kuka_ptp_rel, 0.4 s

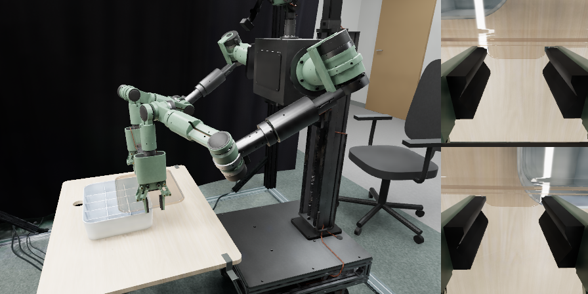R joints 150 -93 -92 -56 11 113 -71, 622 -177 111, -2 -2 -100, 100 6 -2, 40. L joints 26 87 -33 -67 -57 96 21, 606 155 111, 0 2 -100, -100 -6 0, 40. Torso joints 505. Base. Camera 677 1124 677, -29 -89 -34, -95 30 0

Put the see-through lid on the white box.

R: PTP_REL {A1 0.03, A2 0.01, A3 0.00, A4 0.08, A5 0.00, A6 -0.02, A7 -0.07}
R: GRIP(37.0)
L: PTP_REL {A1 0.02, A2 -0.02, A3 0.01, A4 -0.08, A5 0.00, A6 0.00, A7 -0.11}
L: GRIP(37.5)
SET_base({forward 19.2, left -0.5, turn_left 0.00})
